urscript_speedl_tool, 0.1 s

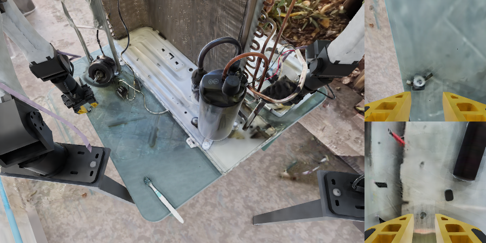R 319 687 433, -24 94 23, 71 1 70, 19. L -405 697 422, 3 100 0, 85 -3 52, 28. Camera 722, -6 89 45, 100 7 0

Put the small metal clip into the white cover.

speedl(in_tool([-0.001, 0.000, 0.004, 0.00, 0.00, 0.00]), a=5) # right
rq_move(203) # right
speedl(in_tool([0.000, -0.006, 0.001, 0.01, -0.01, -0.03]), a=5) # left
rq_move(178) # left
